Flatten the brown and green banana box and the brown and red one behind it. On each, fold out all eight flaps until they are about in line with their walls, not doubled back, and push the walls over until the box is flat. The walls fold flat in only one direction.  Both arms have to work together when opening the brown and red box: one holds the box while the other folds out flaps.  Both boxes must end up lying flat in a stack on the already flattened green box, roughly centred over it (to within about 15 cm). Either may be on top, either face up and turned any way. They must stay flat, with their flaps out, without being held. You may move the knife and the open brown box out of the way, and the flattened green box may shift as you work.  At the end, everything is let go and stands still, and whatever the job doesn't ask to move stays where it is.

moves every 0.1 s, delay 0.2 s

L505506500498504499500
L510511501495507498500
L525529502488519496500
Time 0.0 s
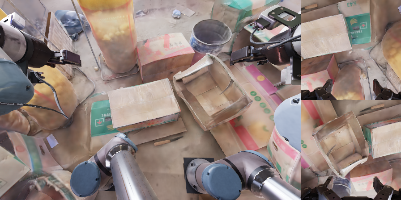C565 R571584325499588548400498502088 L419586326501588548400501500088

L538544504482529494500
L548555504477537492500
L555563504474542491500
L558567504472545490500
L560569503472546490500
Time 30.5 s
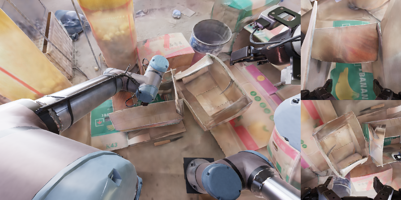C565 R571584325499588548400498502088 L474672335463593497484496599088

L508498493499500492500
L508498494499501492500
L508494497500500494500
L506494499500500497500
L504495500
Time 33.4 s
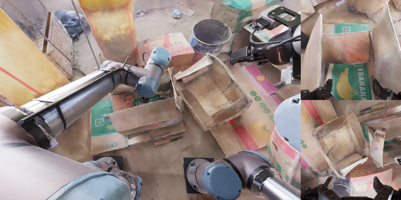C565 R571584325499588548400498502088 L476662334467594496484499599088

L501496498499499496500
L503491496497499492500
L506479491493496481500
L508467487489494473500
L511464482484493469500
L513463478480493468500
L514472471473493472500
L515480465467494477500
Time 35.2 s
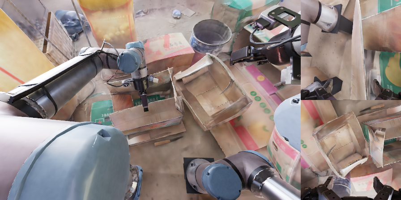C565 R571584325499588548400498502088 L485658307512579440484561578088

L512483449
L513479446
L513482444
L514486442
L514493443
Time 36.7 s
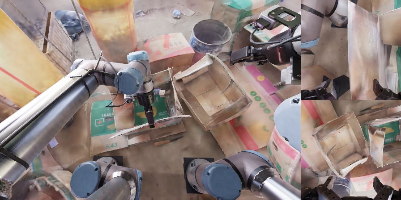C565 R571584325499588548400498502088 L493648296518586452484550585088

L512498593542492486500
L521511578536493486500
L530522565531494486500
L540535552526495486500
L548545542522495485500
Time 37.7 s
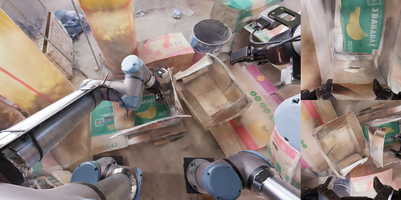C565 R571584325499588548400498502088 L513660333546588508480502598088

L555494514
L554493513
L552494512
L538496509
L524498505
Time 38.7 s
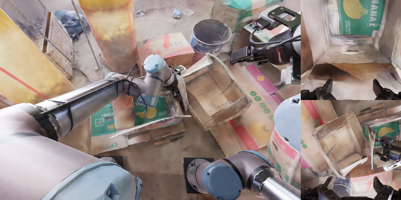C565 R571584325499588548400498502088 L529658336546588510480499598088

L392493472488500546500
L400499474488500550500
L408506476487500552500
L420516479487500554500
L428524482487500555500
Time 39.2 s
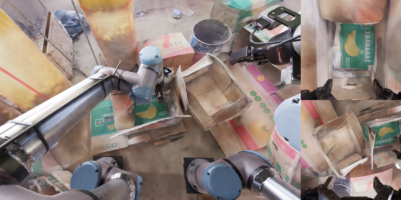C565 R571584325499588548400498502088 L498657330503600501479500598088

L443524487488501548500
L455521490490501540500
L471514494494501527500
L483509497496501517500
L491505498498501509500
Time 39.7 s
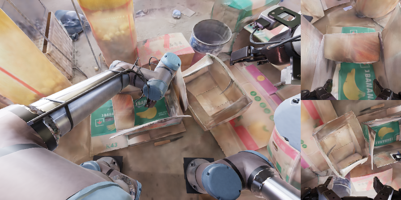C565 R571584325499588548400498502088 L479664326455589491479500598088

L496503499499500505500
L498502500
hold
hold
hold
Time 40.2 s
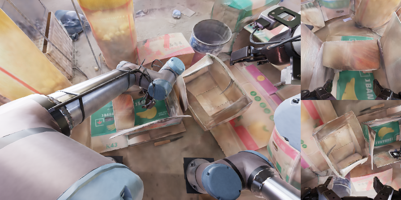C565 R571584325499588548400498502088 L477665325448585490480500598088

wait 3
L499505499
L497510499
L492523498
L487536497
L483545497
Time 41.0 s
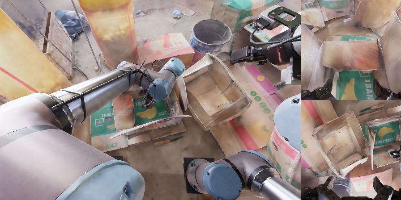C565 R571584325499588548400498502088 L476667325448585490480499598088

L480551497
L481551497
L483549497
L487544497
L490540497
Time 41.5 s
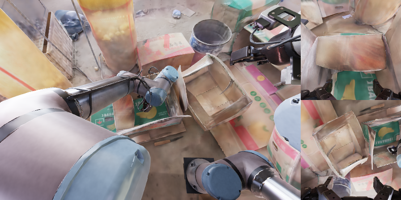C565 R571584325499588548400498502088 L471682325448585490480499598088

L493537498
L494535498
L495534498
L495534498
L492531497
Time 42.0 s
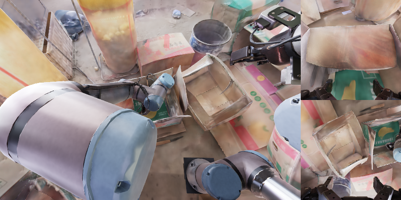C565 R571584325499588548400498502088 L470692325448585490480499598088

L490529497
L482522495
L475515493
L472504492
L471495492
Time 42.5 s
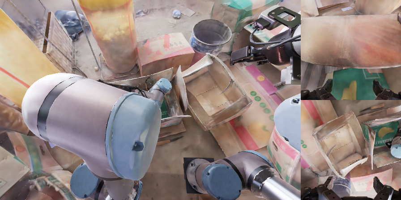C565 R571584325499588548400498502088 L466700324448585490480500598088

L477477494
L485462496
L489449497
L491440497
L487437497
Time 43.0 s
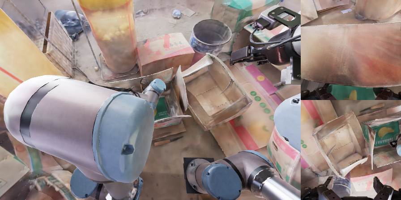C565 R571584325499588548400498502088 L460695323448585489480500598088

L483436497
L475438494
L468440492
L460445490
L453449488
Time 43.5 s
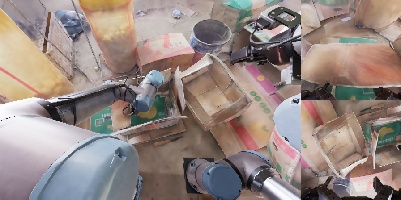C565 R571584325499588548400498502088 L455677322448585489480500598088

L447459486
L442466484
L445475485
L450481486
L482481495500500498500
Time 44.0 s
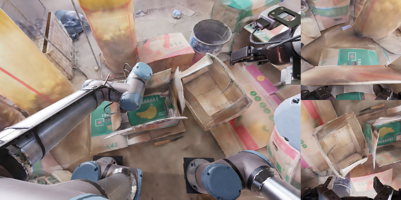C565 R571584325499588548400498502088 L438663318448585489480500598088

L512478504501500497500
L541468516503500490500
L562457526505500483500
L573448534506500476500
L577443539507500471500
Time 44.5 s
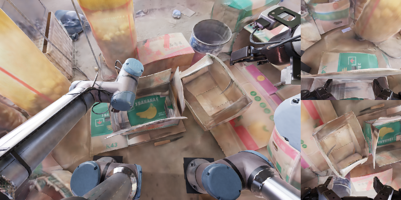C565 R571584325499588548400498502088 L440656320452587490480500598088

L572450547507500471500
L566459553507500473500
L557473561506501476500
L549485566505501480500
L543493569504501482500
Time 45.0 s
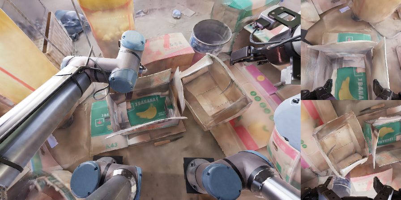C565 R571584325499588548400498502088 L462642332479598496480500598088

L539498571504500484500
L532500561503500487500
L526501550503500489500
L517501534502500493500
L510501521502500495500
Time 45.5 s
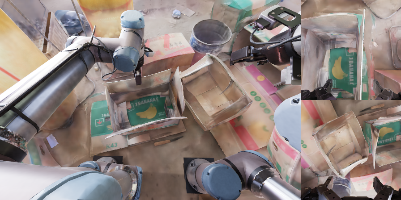C565 R571584325499588548400498502088 L475641352496600499480500598088

L505501512
L502500506
L501500503
hold
hold
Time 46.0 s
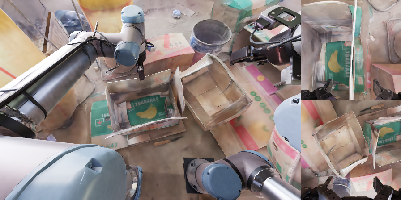C565 R571584325499588548400498502088 L478641357500600500480500598088

hold
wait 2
L497503498499500501465
L495507497499500501465
L491516494499501501465
L488525491
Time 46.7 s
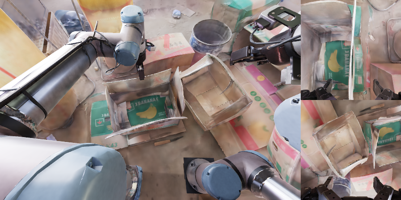C565 R571584325499588548400498502088 L478641357500600501480499598088

L488532491500501500460
L490535492500501500472
L493537494500501500483
L496539496500500500483
L498534497500500500492
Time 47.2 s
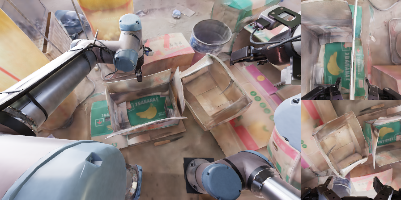C565 R571584325499588548400498502088 L474650355500600501481499598040

L499529498
L500520498
L500513498
L500507499
L500504499
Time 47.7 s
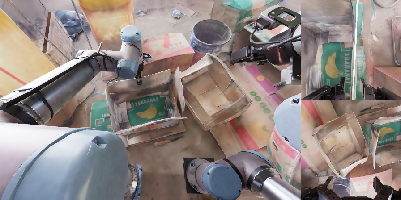C565 R571584325499588548400498502088 L474657355500600501481499598036

L500502499
hold
hold
hold
L500499500500500500465
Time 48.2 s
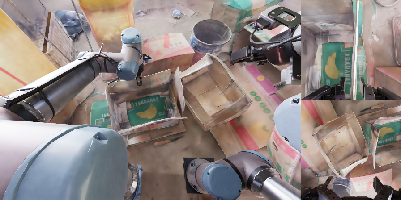C565 R571584325499588548400498502088 L474659355500600501481499598036

L500499500500500500465
L500499500500500500465
hold
L500499500500500500475
L500499501500500500489
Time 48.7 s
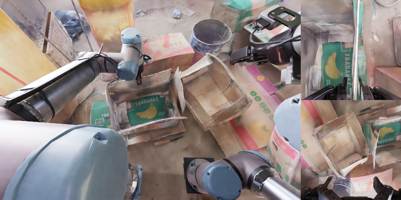C565 R571584325499588548400498502088 L474659354500600500481500598009

L500499500500500500494
L500500500500500500495
L500500500500500500495
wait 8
L500496499
L500493499
L501482497
L501472495
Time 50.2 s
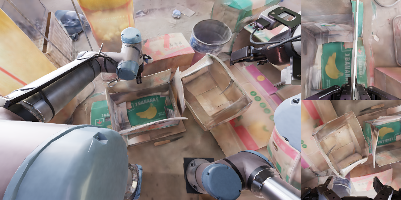C565 R571584325499588548400498502088 L474658354500600500481500598006

L502463493
L502458491
L503451485
L503445480
L502442476
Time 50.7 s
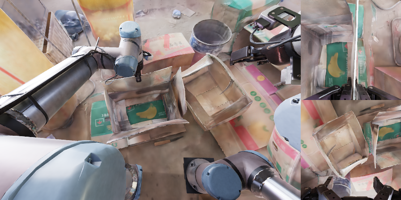C565 R571584325499588548400498502088 L474649352500600500481500598005

L502440473
L498441471
L495442470
L486444467
L477445466
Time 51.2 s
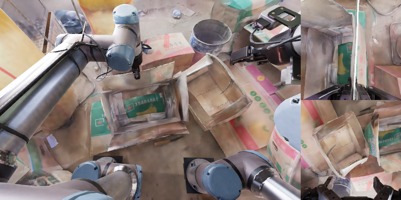C565 R571584325499588548400498502088 L474630344500600500481500598005

L467453467
L459460468
L450472472
L443482475
L435491476
